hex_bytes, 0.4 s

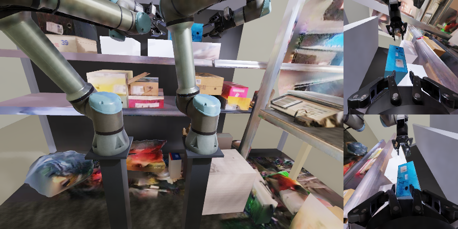R 191 -162 978, -79 29 54, -8 -92 38, 47. L -52 -158 962, 70 24 67, -5 95 -30, 47. Camera -2, 2 36 93, 100 -5 0

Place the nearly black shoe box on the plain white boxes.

8DD83D8C282F7FF7AF66A74182873B7ED7EB93D66A
